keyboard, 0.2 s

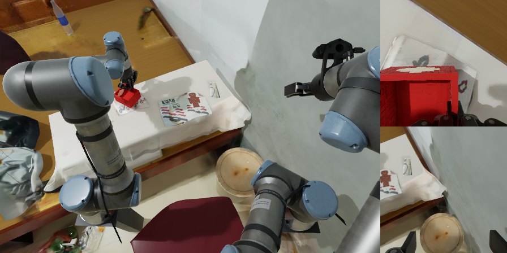R 331 535 424, -1 87 49, 100 3 -2, 87. L -323 892 756, 0 100 -1, 51 1 86, 7. Camera 963, -2 86 51, 100 2 0

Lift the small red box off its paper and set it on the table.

L> x7
